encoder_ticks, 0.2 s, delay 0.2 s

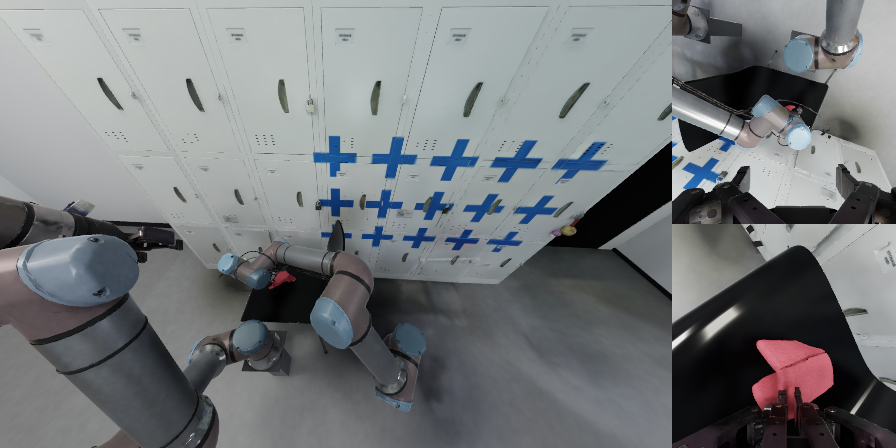R joints 153 -57 78 -105 -112 197, 277 311 140, 28 -25 -93, 68 -62 38, 9. L joints 108 -130 63 -48 -105 0, 55 386 676, 48 -12 -87, -20 95 -24, 87. Camera -220 -28 1049, 71 1 -71, 2 -100 0
3784,1398,2937,849,777,4284,9,3273,569,2764,1503,854,2044,87

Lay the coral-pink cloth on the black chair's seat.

3809,1429,2923,840,780,4310,0,3273,569,2764,1503,854,2044,88
